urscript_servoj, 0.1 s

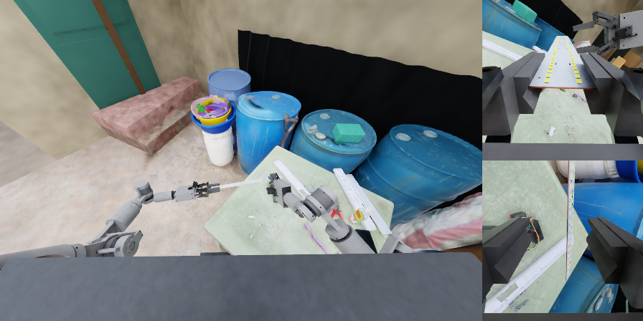R joints 104 -94 -113 -107 -18 77 -58, 526 -156 243, 71 10 -69, 68 13 72, 50. L joints 65 97 -116 -43 -86 81 83, 517 125 220, 17 -99 1, -83 -14 55, 30. Torso joints 68. Base. Camera 107 0 937, 64 0 -77, -1 -100 -1
servoj([1.8194, -1.6490, -1.9715, -1.8641, -0.3133, 1.3521, -1.0098]) # right
rq_move(85) # right
servoj([1.1306, 1.6930, -2.0314, -0.7579, -1.4952, 1.4133, 1.4439]) # left
rq_move(151) # left
set_torso([0.068])
set_base([0.000, 0.000, 0.0000])

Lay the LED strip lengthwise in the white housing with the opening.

servoj([2.0258, -1.7355, -1.8009, -1.7849, -0.1561, 1.6805, -1.1801]) # right
rq_move(77) # right
servoj([1.1284, 1.6983, -2.0456, -0.7663, -1.4753, 1.4198, 1.7423]) # left
rq_move(175) # left
set_base([0.000, 0.000, 0.0002])
